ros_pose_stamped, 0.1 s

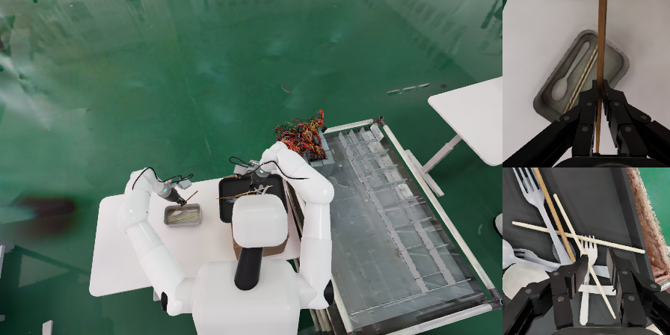R 532 -28 395, 23 22 -95, 95 -27 16, 21. L 514 342 232, 17 -16 -97, -77 -64 -3, 5. Camera -107 -27 1581, 52 0 -85, -3 -100 -2
right_pose: {position: {x: 0.5317, y: -0.0282, z: 0.3950}, orientation: {x: -0.779, y: -0.605, z: -0.160, w: 0.019}}
right_gripper: {position: 0.0208}
left_pose: {position: {x: 0.5145, y: 0.3424, z: 0.2321}, orientation: {x: 0.899, y: -0.422, z: 0.114, w: 0.037}}
left_gripper: {position: 0.0052}

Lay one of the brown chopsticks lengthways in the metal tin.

right_pose: {position: {x: 0.5293, y: -0.0363, z: 0.3908}, orientation: {x: -0.752, y: -0.641, z: -0.154, w: -0.009}}
right_gripper: {position: 0.0206}
left_pose: {position: {x: 0.5163, y: 0.3552, z: 0.2021}, orientation: {x: 0.880, y: -0.464, z: 0.104, w: 0.007}}
left_gripper: {position: 0.0000}
